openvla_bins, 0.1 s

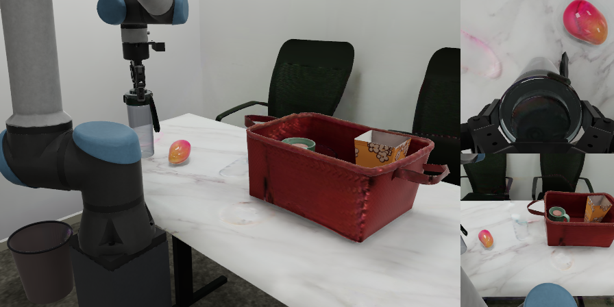R -274 -176 1272, 0 94 34, 32 32 -89, 76. Camera 470, 0 -94 -35

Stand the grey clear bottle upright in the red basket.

128 124 126 129 128 128 108
